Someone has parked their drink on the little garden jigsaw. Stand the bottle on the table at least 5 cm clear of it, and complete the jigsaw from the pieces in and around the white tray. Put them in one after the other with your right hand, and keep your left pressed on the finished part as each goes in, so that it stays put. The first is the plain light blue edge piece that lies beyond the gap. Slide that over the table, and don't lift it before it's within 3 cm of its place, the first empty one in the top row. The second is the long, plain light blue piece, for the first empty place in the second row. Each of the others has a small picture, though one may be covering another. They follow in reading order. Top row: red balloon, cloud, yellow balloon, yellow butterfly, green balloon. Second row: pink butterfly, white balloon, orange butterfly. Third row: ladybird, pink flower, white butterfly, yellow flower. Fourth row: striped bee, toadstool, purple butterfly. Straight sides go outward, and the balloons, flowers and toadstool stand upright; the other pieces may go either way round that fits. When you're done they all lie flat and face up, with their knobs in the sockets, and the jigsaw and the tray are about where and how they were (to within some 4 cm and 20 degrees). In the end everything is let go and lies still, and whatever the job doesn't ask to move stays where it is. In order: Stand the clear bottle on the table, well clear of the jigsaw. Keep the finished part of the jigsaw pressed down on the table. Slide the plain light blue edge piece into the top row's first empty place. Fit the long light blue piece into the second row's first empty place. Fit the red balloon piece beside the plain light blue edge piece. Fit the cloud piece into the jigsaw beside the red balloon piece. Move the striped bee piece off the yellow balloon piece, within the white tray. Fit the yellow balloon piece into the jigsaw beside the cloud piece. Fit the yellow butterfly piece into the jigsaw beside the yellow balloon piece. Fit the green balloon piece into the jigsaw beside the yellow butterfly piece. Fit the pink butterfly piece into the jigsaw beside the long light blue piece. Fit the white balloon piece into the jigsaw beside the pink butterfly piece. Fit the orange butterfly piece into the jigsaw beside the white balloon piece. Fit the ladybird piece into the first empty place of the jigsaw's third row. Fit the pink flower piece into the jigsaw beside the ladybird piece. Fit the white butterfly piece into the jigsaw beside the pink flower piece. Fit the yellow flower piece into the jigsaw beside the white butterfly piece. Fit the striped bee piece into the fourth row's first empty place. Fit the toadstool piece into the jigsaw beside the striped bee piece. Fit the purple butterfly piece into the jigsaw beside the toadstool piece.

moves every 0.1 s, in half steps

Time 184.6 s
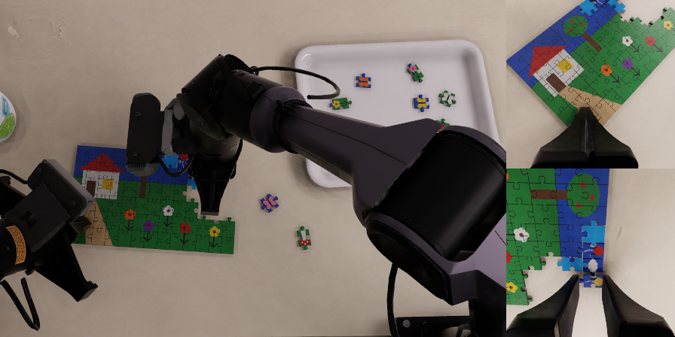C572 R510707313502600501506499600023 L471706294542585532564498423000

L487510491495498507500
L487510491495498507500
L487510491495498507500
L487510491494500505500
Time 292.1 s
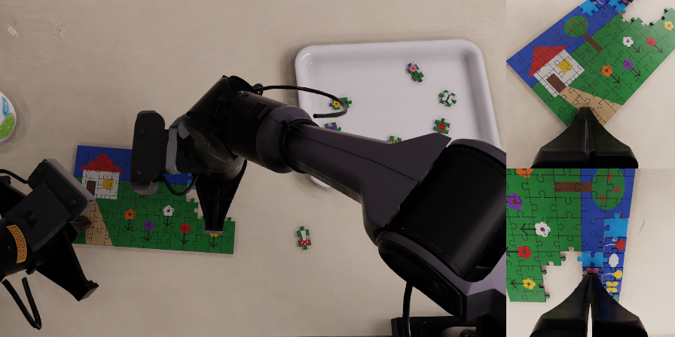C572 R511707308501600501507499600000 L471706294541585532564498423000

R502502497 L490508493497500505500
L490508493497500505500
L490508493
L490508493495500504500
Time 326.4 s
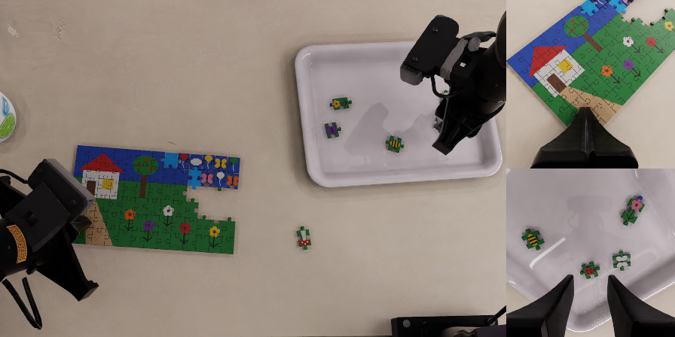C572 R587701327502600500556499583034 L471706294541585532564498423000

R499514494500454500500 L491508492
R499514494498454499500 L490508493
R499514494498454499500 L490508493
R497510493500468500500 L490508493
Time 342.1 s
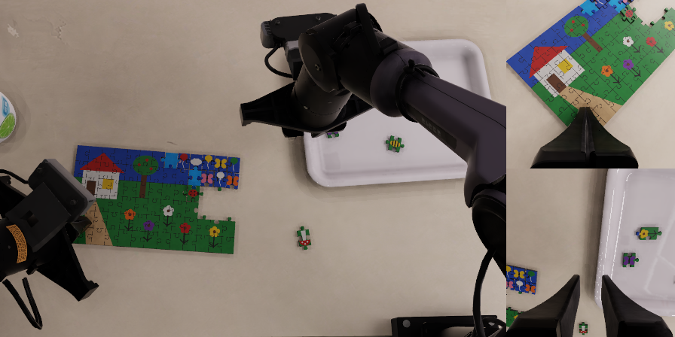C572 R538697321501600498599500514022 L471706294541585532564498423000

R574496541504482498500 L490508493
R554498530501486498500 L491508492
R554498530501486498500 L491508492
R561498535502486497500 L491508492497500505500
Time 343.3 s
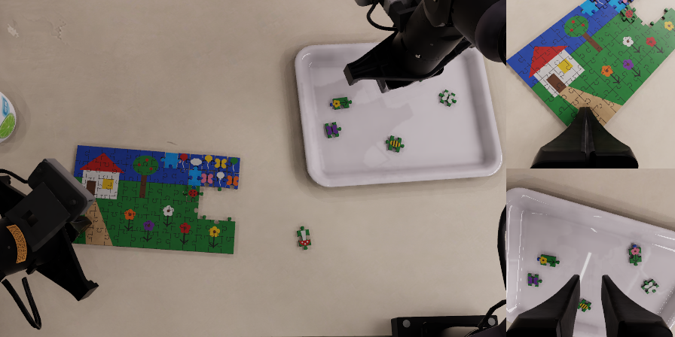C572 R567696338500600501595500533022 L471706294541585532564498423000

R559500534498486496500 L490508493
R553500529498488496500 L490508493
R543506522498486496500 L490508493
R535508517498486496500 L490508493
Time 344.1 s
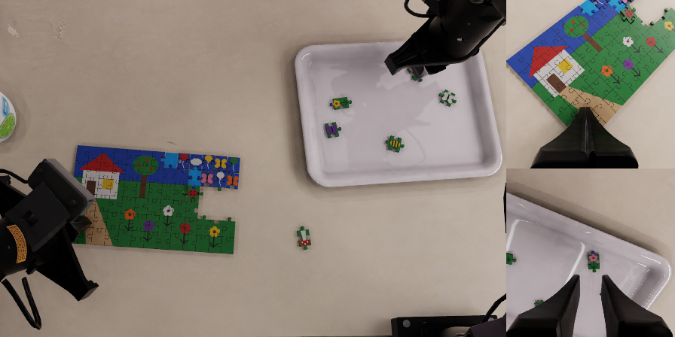C572 R579698343500600500590500543022 L471706294541585532564498423000

R505514506499490497500 L490508493
R504518505499490497500 L490508493
R505518506501490498500 L490508493
R504514505501492498500 L490508493
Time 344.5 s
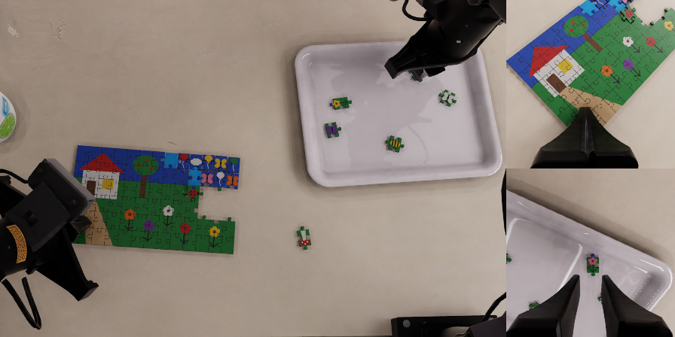C572 R579700344500600500588500547022 L471706294541585532564498423000

R503510502 L490508493497500505500
R503508499 L490508493497500505500
R503508499 L490508493
R503508499 L490508493
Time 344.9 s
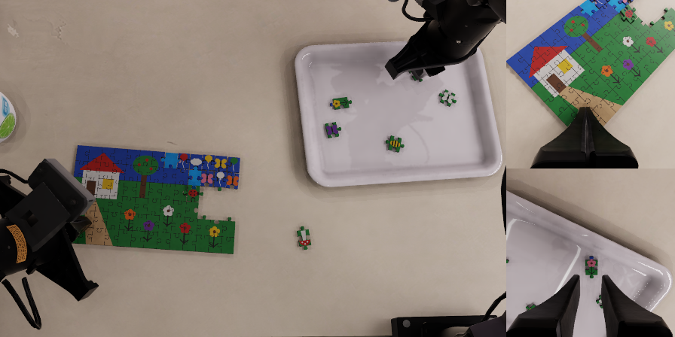C572 R579701344500600500588500548022 L471706294541585532564498423000

R503506499 L490508493
L490508493495500504500
L490508493
L491508492
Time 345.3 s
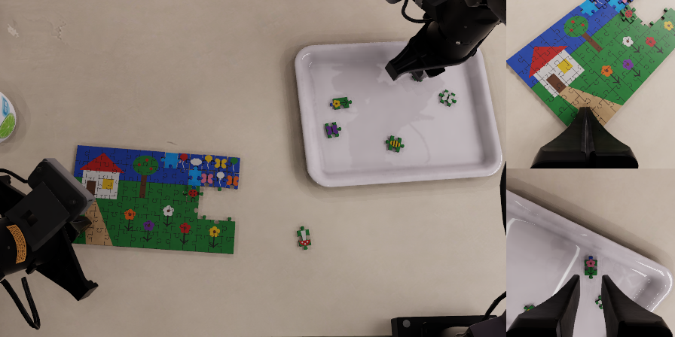C572 R579701344501600500587500549022 L471706294542585532564498423000

L491508492
L491508492
L490508493497498505500
L490508493497498505500
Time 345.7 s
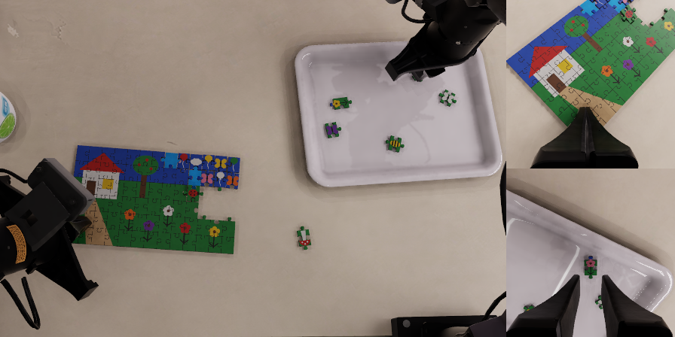C572 R579701344501600500587500549022 L471706294541585532564498423000

L490508493
L490508493
L490508493
R500484500 L490508493
R500468500 L490508493
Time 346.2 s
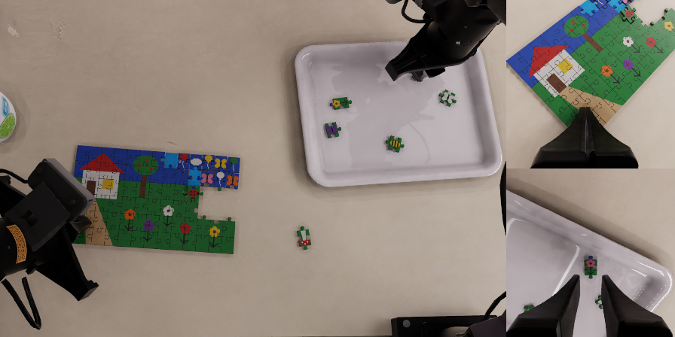C572 R579701344501600499587500549022 L471706294541585532564498423000

R484466491500508500515 L490508493
R469468486503514499515 L490508493
R447476475503518499507 L490508493
R429486463500516500500 L490508493
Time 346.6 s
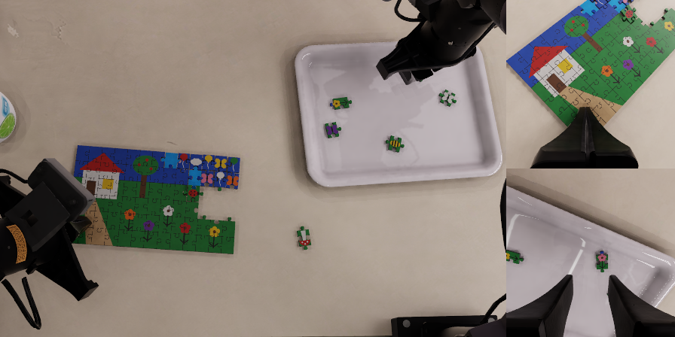C572 R575698341501600499590499543036 L471706294541585532564498423000

R422490458499516502500 L490508493
R419490459502516501500 L490508493
R418490460503516502500 L490508493
R415490461505516503500 L490508493
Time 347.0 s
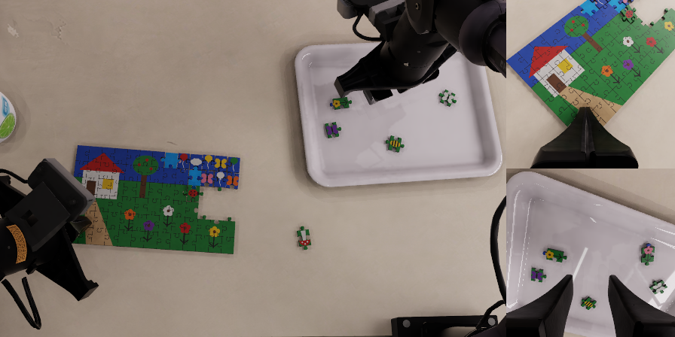C572 R562698334503600498593498537036 L471706294541585532564498423000

R441490473505512503500 L490508493
R439490472503514502500 L490508493
R432490468502516504500 L490508493
R419490459502518504500 L490508493
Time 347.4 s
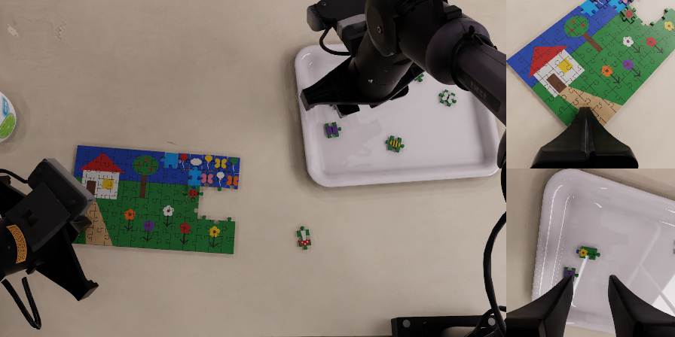C572 R553698329503600498595497532036 L471706294541585532564498423000

R440490471502512504500 L490508493
R438490469502514504500 L490508493
R433492466502514504500 L490508493
R419492459501518506500 L490508493
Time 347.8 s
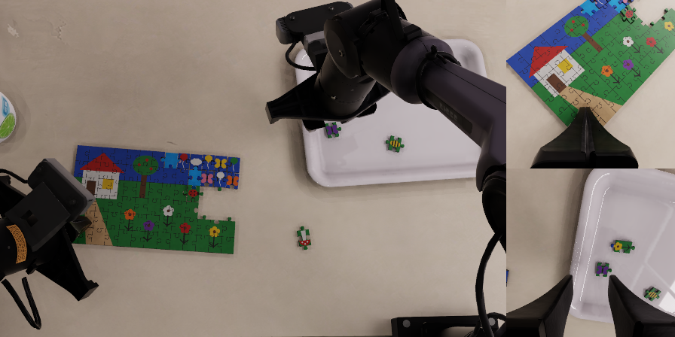C572 R543698324504600499596497526036 L471706294541585532564498423000

R440492468501514506500 L490508493
R440490468501514506500 L490508493
R433490463502514504500 L490508493
R420490457502516504500 L490508493
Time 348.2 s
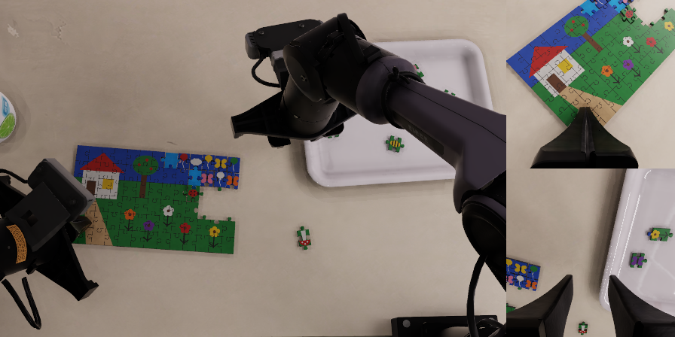C572 R533698318503600499598497520036 L471706294541585532564498423000

R438488469502512504500 L490508493
R437488471501514506500 L490508493
R430488468501516506500 L490508493
R418490460499518504500 L490508493
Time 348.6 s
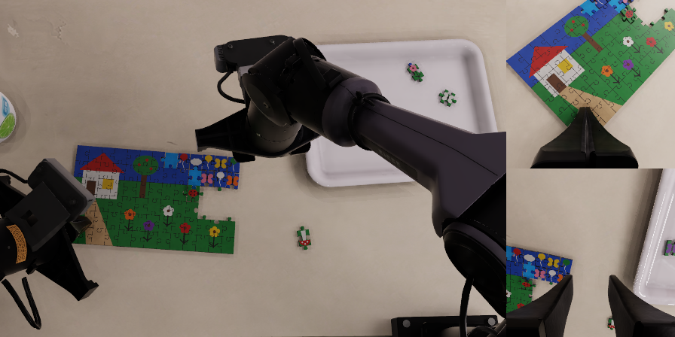C572 R523697313502600501599498514036 L471706294541585532564498423000

R438492469498514503500 L490508493
R441494466498514503500 L490508493
R436496463497514501500 L490508493
R431496459497516501500 L490508493
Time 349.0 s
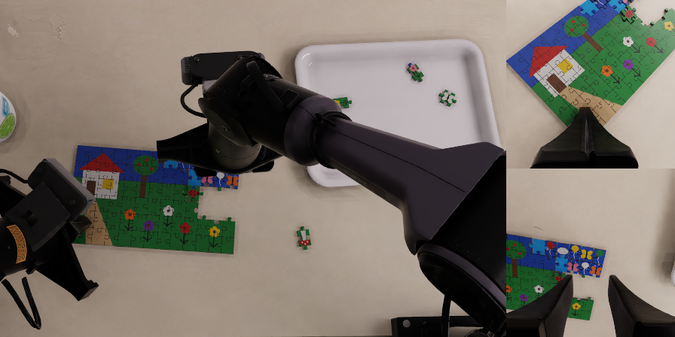C572 R513697308501600501600499508036 L471706294541585532564498423000

R445496464497512501500 L490508493
R457504470497514501500 L490508493
R465512476497516501500 L490508493
R466514479497516501500 L490508493
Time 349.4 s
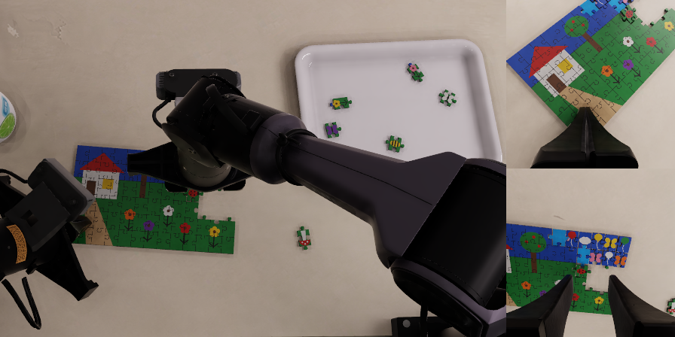C572 R507699304502600500600498502036 L471706294541585532564498423000

R473510483498512503500 L490508493
R481510489498510503500 L490508493
R486512493498508503500 L490508493
R489514495501508503500 L490508493
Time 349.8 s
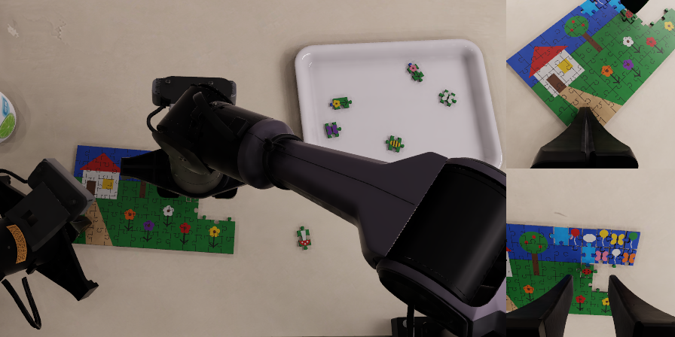C572 R505701303502600500600498497036 L471706294541585532564498423000

R489516495499508502500 L490508493
R493516493499508502500 L490508493
R496518492499506502500 L490508493
R496514492 L490508493
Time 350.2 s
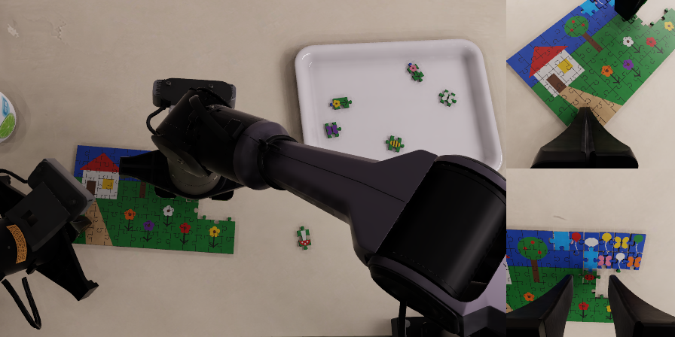C572 R504704303501600500600499495036 L471706294541585532564498423000

R496508492 L490508493
R497504491 L490508493
R497502491 L490508493
R497502491 L490508493
R497502491 L490508493
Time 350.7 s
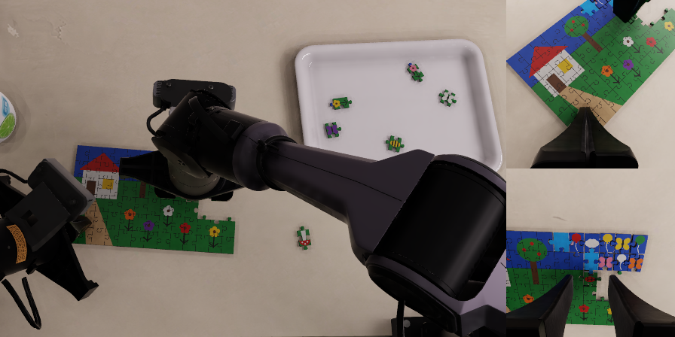C572 R504704303501600501600499494036 L471706294541585532564498423000

R497502491 L490508493
R497502493 L490508493
R499500497 L490508493
L490508493
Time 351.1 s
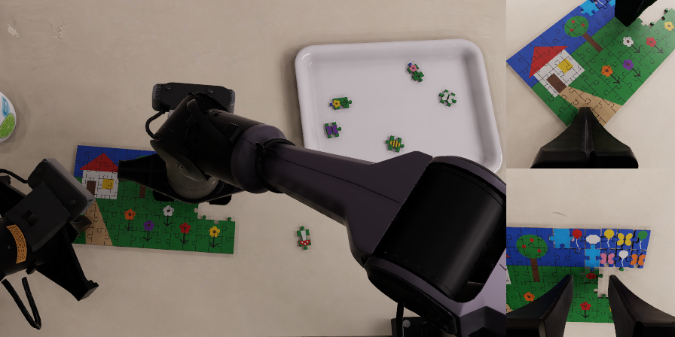C572 R504704302501600500600499493036 L471706294541585532564498423000

L490508493
L490508493
L490508493
L490508493
R499500497500502500464 L490508493
R499500494500502500464 L490508493
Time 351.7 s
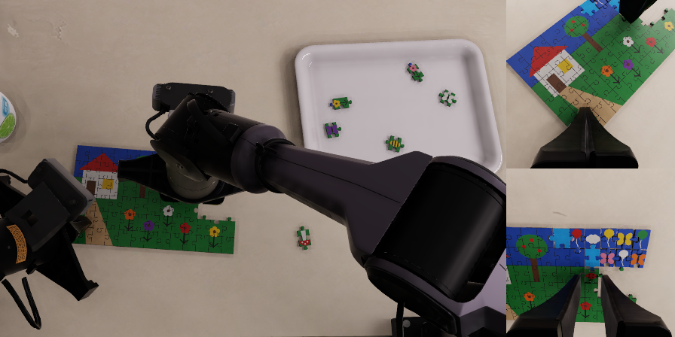C572 R504704302501600500600499493011 L471706294541585532564498423000

R501504496498500499480 L490508493
R503506499 L490508493
R502504501 L490508493
L490508493
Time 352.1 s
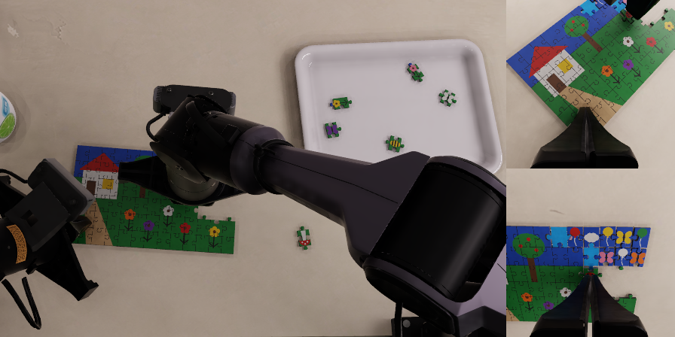C572 R504705302501600499600499493000 L471706294541585532564498423000

L490508493
L490508493
L490508493
L490508493
L490508493
L490508493
L490508493
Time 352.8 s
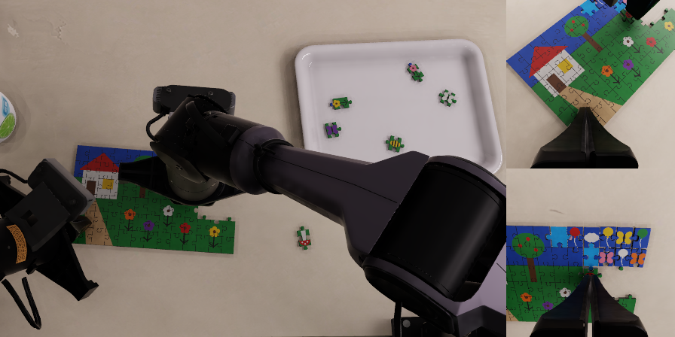C572 R504705302501600499600499493000 L471706294541585532564498423000

L490508493
L490508493
L490508493
L490508493
R500504500 L490508493
R500508500 L490508493
R500510500 L490508493
R500510500 L490508493
R500510500 L490508493
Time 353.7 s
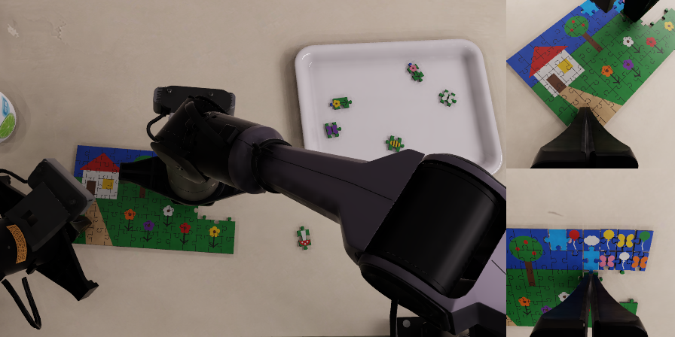C572 R504707302501600499600499493000 L471706294541585532564498423000

R500510500 L490508493
R500508500 L490508493
R500504500 L490508493
L490508493
L490508493
R501488498 L490508493
R500474500 L490508493
R501476498 L490508493
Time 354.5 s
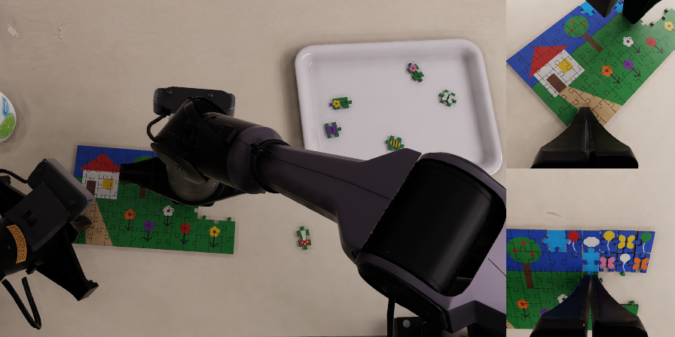C572 R504707302502600499600498493000 L471706294541585532564498423000

R498478499 L490508493
R494482501 L490508493
R493486503 L490508493
R493486503 L490508493
R493488503 L490508493
R493488503503500502536 L490508493
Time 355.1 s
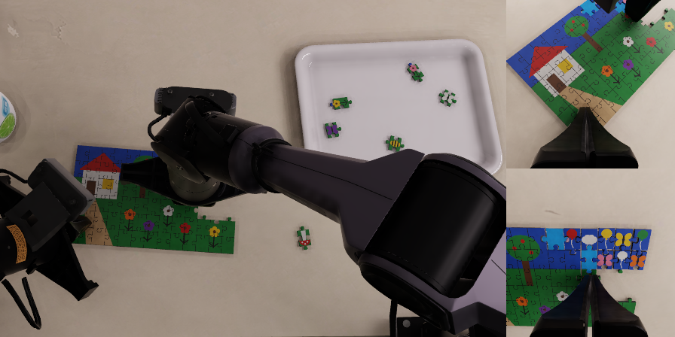C572 R505706302502600499600498493005 L471706294541585532564498423000

R493488503503500502536 L490508493
R496490502502502501525 L490508493
R497494501502500501506 L490508493
L490508493
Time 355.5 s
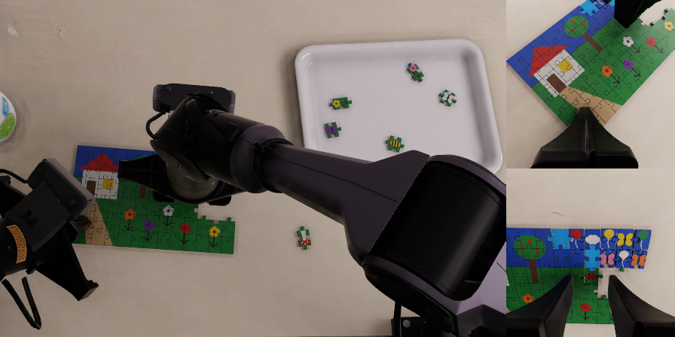C572 R504705302501600499600499493036 L471706294541585532564498423000

L490508493
L490508493
L490508493
L490508493
L490508493
L490508493
L490508493
L490508493
L490508493
L490508493
L490508493
L490508493
L490508493
L490508493
L490508493
R498498510500500500465 L490508493
R497496518500500500465 L490508493
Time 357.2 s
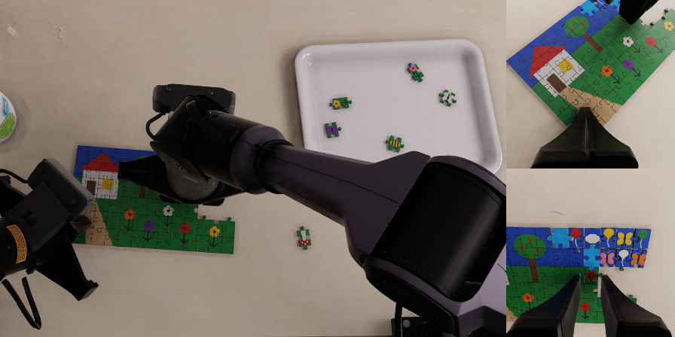C572 R504705302501600500600499493011 L471706294541585532564498423000

R497496522500500500480 L490508493
R497498525 L490508493
R499502526 L490508493
R500504524 L490508493
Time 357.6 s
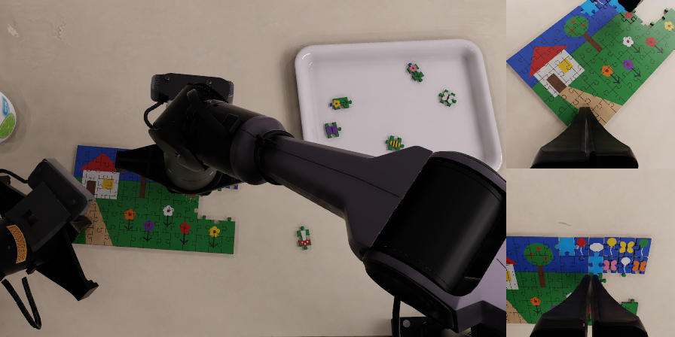C572 R503704305500600500600500492000 L471706294541585532564498423000

R498506523 L490508493
R501508520 L490508493
R503512517 L490508493
R504510512 L490508493
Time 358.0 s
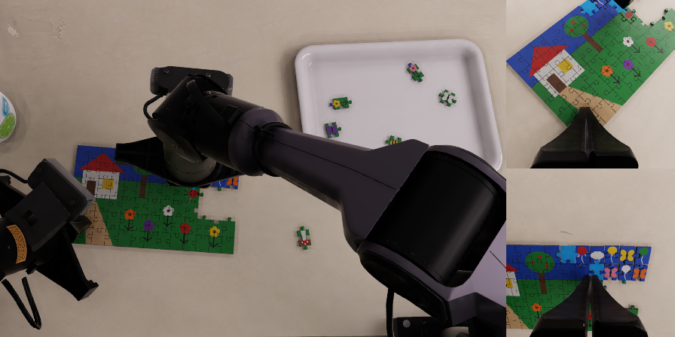C572 R503704307500600500600500492000 L471706294541585532564498423000

R503508509 L490508493
R502506508 L490508493
R502506508 L490508493
R502506508 L490508493
R502506508 L490508493
R500506507 L490508493
